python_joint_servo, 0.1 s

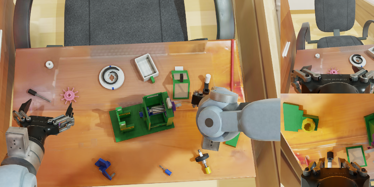R joints 5 47 -88 100 -61 -16 -52, 433 -204 41, 47 -9 -88, 20 98 1, 35. L joints 88 -81 -31 -114 -6 30 6, 408 210 131, 79 -13 -60, -15 -99 2, 104. Camera 102 -2 1099, 31 -2 -95, -5 -100 0
right.servo_j([0.085, 0.827, -1.544, 1.744, -1.061, -0.276, -0.901])
right.gripper.move(0.035)
left.servo_j([1.529, -1.406, -0.541, -1.994, -0.111, 0.519, 0.103])
left.gripper.move(0.104)

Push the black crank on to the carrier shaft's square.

right.servo_j([0.060, 0.858, -1.540, 1.663, -1.051, -0.265, -0.860])
